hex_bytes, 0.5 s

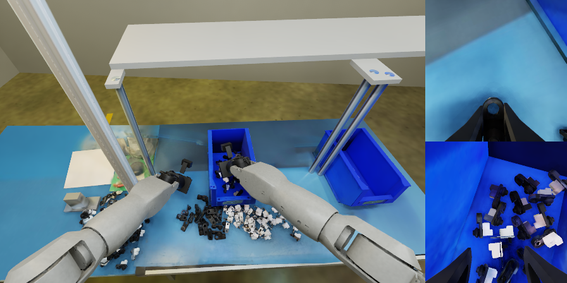R 66 795 548, -20 81 56, 94 0 34, 51. L -125 873 514, 24 84 48, 90 -1 -44, 19. Base. Camera 909, 0 75 66, 100 0 0

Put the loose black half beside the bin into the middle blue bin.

7BE77A35473A8E799E6F5AB989F47A7599438ACECE800800800
